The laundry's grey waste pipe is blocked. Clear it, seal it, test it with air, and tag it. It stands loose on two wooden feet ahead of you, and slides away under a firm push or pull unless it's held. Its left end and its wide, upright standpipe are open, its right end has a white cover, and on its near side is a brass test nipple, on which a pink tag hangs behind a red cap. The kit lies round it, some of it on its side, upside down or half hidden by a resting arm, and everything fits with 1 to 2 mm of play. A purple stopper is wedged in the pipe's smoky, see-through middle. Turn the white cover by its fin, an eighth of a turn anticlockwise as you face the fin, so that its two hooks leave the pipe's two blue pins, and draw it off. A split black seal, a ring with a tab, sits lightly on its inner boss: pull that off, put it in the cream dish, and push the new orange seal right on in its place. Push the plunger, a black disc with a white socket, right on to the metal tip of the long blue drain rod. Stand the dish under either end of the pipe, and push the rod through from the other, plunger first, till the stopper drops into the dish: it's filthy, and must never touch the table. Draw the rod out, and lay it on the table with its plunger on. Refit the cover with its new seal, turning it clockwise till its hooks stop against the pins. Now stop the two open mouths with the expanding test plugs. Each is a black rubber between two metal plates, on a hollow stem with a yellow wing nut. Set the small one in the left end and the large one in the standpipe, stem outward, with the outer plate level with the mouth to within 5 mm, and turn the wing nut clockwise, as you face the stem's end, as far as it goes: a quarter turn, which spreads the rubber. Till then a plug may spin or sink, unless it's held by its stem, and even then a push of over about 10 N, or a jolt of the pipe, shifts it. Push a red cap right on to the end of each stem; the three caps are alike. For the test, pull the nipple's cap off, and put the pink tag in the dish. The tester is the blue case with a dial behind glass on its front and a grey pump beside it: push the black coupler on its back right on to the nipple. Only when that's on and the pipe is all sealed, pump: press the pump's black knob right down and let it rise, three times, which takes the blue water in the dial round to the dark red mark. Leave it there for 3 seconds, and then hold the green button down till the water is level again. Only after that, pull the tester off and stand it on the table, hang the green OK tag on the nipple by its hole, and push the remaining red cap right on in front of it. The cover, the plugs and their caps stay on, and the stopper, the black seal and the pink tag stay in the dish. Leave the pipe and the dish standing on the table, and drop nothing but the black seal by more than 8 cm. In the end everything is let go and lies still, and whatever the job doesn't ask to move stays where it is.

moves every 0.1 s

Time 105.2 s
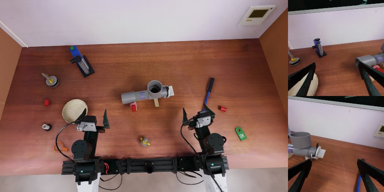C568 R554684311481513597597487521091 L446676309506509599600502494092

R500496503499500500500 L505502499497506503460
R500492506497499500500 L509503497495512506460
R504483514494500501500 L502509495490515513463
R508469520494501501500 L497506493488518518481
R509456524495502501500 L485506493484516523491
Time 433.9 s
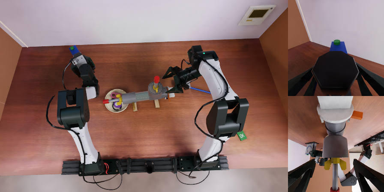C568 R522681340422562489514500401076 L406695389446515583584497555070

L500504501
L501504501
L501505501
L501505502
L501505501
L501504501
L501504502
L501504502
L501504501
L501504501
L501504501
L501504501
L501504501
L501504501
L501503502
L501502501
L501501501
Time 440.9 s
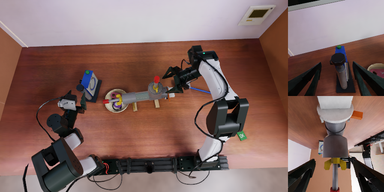C568 R522681340422562489514500401076 L419681332510510599598516489068

L492464450509494534500
L488463456507492533500
L485465462505489530500
L489476476499486521500
L492485489494484513500
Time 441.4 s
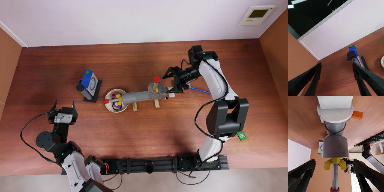C568 R522681340422562489514500401076 L414668316494507600588547502068

L496487502490482506500
L499482509488480504500
L505483514485478501500
L506484516483477500500
L508488522479481496500
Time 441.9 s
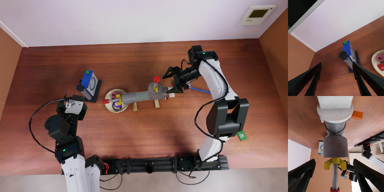C568 R522681340422562489514500401076 L424667323485533593589546498068

L510491527477484493500
L505503535473488488500
L500511540470491485500
L493514543470492484500
L493516544470493483500
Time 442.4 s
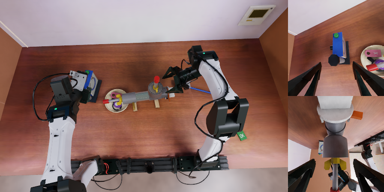C568 R522681340422562489514500401076 L426676338488577563596525487068

L493517541472494484500
L494516539474495485500
L494515534478495487500
L494516531481496490500
L496517522488496493500
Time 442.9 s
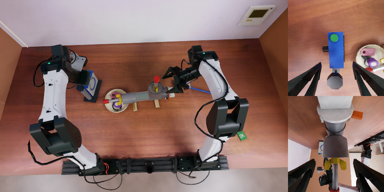C568 R522681340422562489514500401076 L424687352502596528599502485068

L497517517493497496500
L499513508496497498500
L499509505
L500505502
L500503502
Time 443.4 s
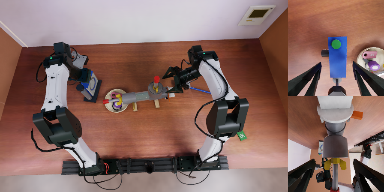C568 R522681340422562489514500401076 L424691355504597523599499486068

L500503502
L500503502
L500503502
L500503501
L500503501
L500502501
L500502501
L500502501
L500502501
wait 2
